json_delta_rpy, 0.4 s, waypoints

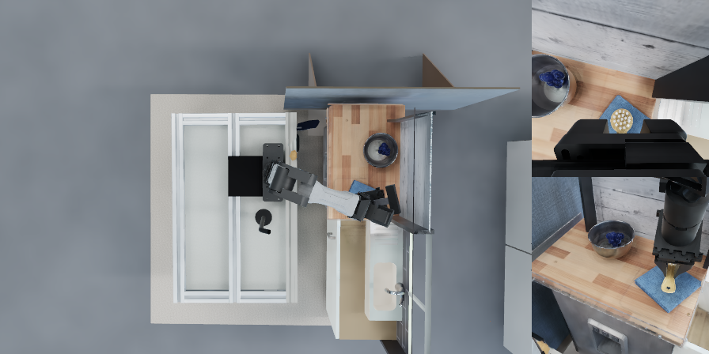R 299 -94 42, 38 10 -92, 24 -97 -1, 13. Camera 14 52 1983, -2 -3 -100, 100 1 -2

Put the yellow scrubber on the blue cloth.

{"arm": {"position": {"x": 1.8, "y": 1.4, "z": -17.7}, "rotation": {"roll": 1.4, "pitch": -0.2, "yaw": 1.5}, "grip": 0.00}}
